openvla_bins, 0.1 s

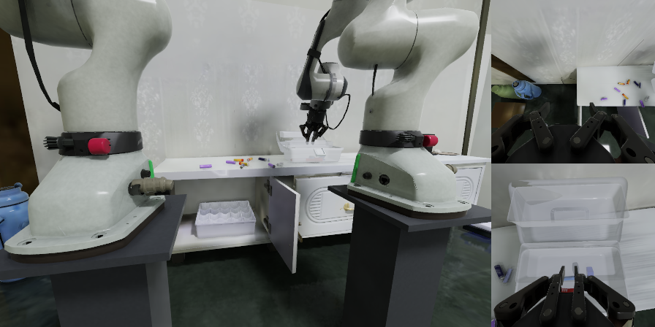R 323 -108 985, -3 83 55, 100 -1 7, 24. L -380 -349 638, -10 77 63, 98 -4 20, 88. Camera 498, 0 -98 -19

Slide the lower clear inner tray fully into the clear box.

128 132 123 128 128 128 69 128 128 128 128 128 128 255
